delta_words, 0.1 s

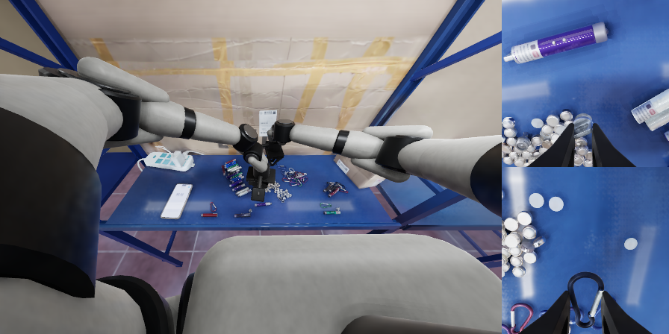R 99 473 470, -1 100 1, -6 -1 100, 20. L 37 480 329, 1 100 0, -99 1 16, 11. Base. Camera 532, 0 73 68, 100 0 0

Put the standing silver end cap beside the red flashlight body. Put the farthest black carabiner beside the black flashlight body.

R right 1 near 1 tipaway 0 close 7 L right 0 tipaway 0 close 11 B500500500
